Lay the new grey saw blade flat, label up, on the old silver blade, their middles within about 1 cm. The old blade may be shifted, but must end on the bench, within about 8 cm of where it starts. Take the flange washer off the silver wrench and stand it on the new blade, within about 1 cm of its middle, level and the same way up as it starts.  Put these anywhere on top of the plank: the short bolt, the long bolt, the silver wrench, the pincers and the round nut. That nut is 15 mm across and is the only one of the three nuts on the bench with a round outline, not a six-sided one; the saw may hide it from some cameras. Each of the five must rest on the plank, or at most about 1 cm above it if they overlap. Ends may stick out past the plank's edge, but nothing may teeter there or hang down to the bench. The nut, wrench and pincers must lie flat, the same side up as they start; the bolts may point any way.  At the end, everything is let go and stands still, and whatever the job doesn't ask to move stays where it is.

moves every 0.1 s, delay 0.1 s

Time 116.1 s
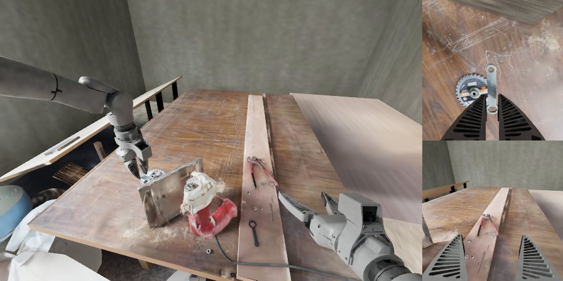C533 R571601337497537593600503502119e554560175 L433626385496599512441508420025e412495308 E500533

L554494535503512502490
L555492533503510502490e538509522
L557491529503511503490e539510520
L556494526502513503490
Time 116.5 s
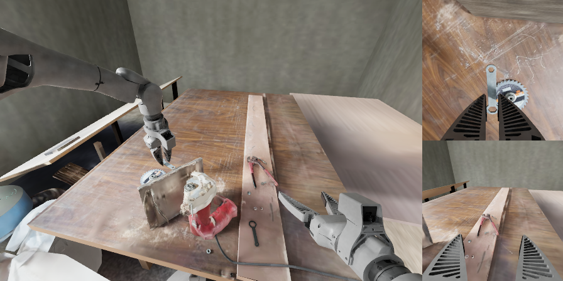C533 R571601337497537593600503502119e554560175 L455622400497598519429511431025e427496317 E500533

L560493521502517502490
L562492516502519502490
L565492508501523500490
L567493501500526499490
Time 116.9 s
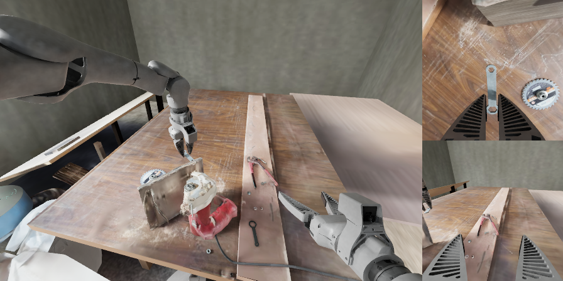C533 R571601337497537593600503502119e554560175 L478617409499597522414511451025e444499322 E500533

L566495490501529498490
L566497483501532496490
L563497476502535496490e516505501
L560499472502536497490e516504500
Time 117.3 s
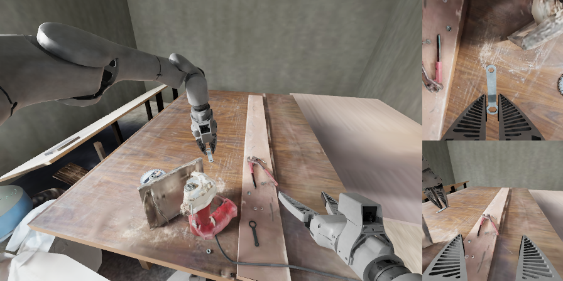C533 R571601337497537593600503502119e554560175 L505614406513597522401515492025e456501323 E500533

L556504466502536499490
L553506464503536500490
L551505462504537500490
L548505461504537500490
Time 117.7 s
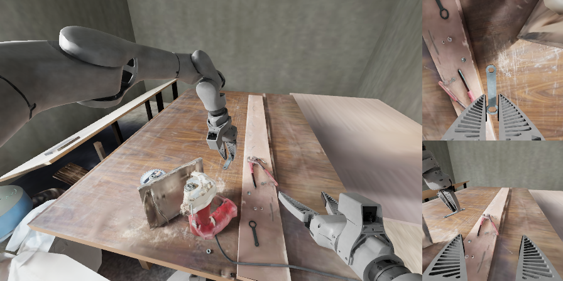C533 R571601337497537593600503502119e554560175 L526615394525595517411515543025e463501323 E500533

L545505460505537500490
L543506459505536501490
L542509462506534500490
L539513464506533500490
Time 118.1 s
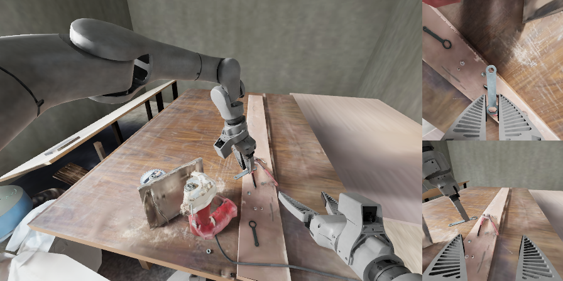C533 R571601337497537593600503502119e554560175 L543618379531595509445509583025e468499321 E500533

L534519467505530499490
L531522471505526499490
L524527477504520499490
L519530481502514499490
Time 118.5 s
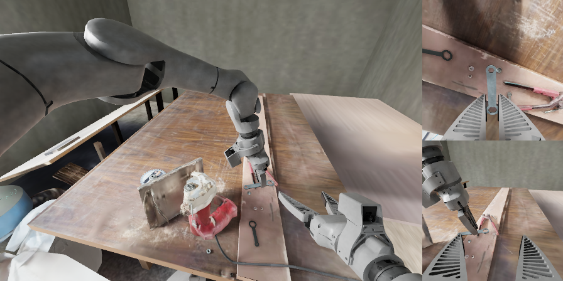C533 R571601337497537593600503502119e554560175 L555626368533594505482502598025e473500320 E500533

L512528487501509499490e505520503
L508524491500505499490e502520504
L506518494
L505513496
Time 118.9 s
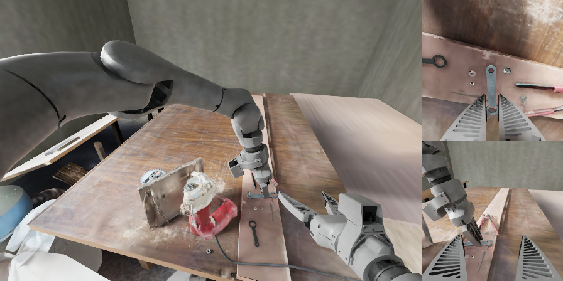C533 R571601337497537593600503502119e554560175 L558636364534594503493500600025e476506321 E500533

L504507498500501499519
L502504499500501499519
L502502500500500499513
L502501499
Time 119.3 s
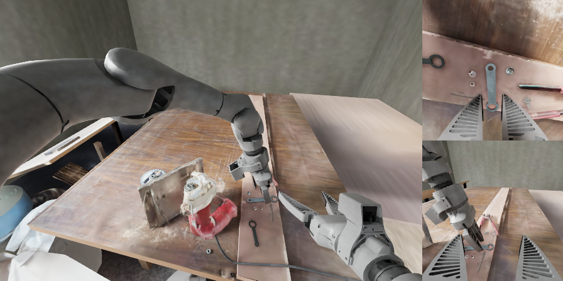C533 R571601337497537593600503502119e554560175 L559638363534594502493500600041e476508321 E500533

L502501499
L502501498
L502501498
L502501498
L502501498
L502501498
L502501499
L502500499
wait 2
L500492500
L500485501
L494474508500500501540
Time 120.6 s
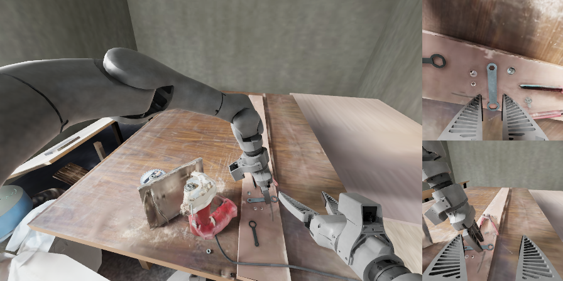C533 R571601337497537593600503502119e554560175 L559637363535594502493501600042e475507321 E500533

L488468512500499502540
L478467526500497502540
L469470535500496502540
L456475545500491503530
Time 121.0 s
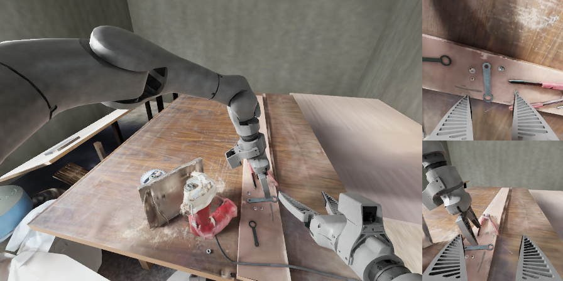C533 R571601337497537593600503502119e554560175 L554626368534594501492502600099e473501321 E500533

L449477546499486502513
L443474542498480500500
L441471535496475499500
L444471529496474497500
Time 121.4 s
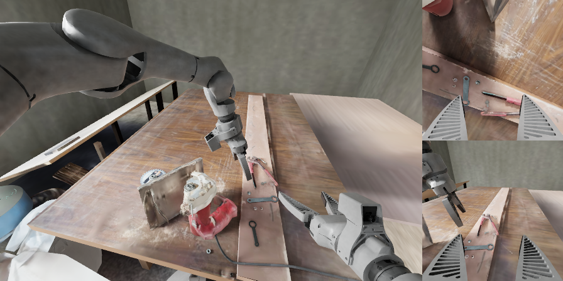C533 R571601337497537593600503502119e554560175 L533616384532595505470505595119e465496321 E500533

L449472525496475496500
L455476519496478497500
L462479516497481497500
L471483512498485497500
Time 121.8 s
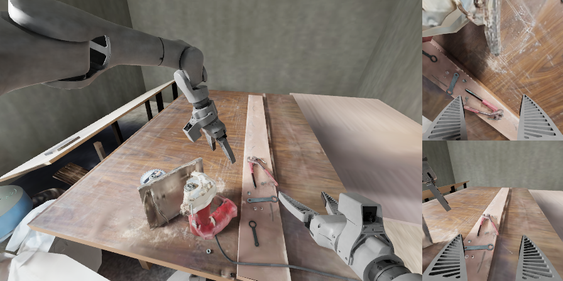C533 R571601337497537593600503502119e554560175 L515607392534593510441513580119e451492321 E500533

L478487508498489498500
L489493503498495499500
L495496503
L498498502
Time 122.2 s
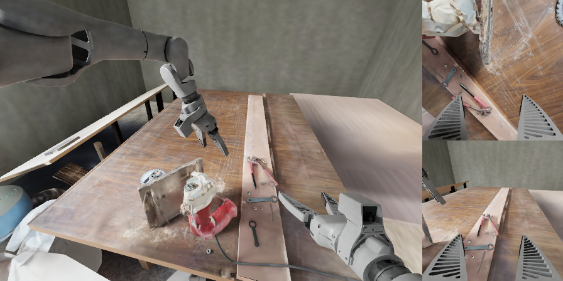C533 R571601337497537593600503502119e554560175 L509603395536593512432517571119e446491320 E500533

L498499501
L498499500
L498499500
L498499501
L498499501
hold
L498499501
L498499500
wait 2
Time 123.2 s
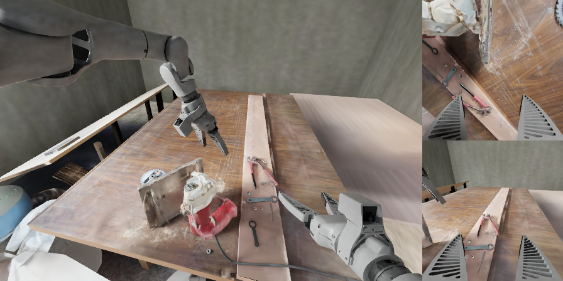C533 R571601337497537593600503502119e554560175 L508602395535593512432517571119e446491320 E500533

hold
hold
hold
hold
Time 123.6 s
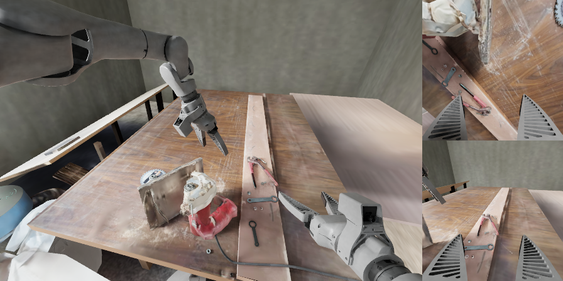C533 R571601337497537593600503502119e554560175 L508602395535593512432517571119e446491320 E500533

hold
hold
hold
hold
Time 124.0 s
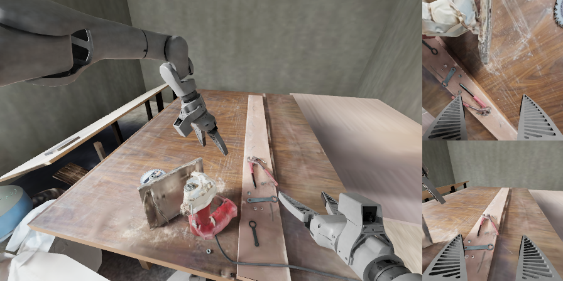C533 R571601337497537593600503502119e554560175 L508602395535593512432517571119e446491320 E500533

hold
hold
hold
hold
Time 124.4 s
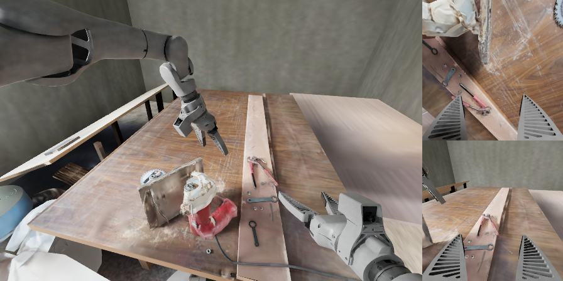C533 R571601337497537593600503502119e554560175 L508602395535593512432517571119e446491320 E500533

done
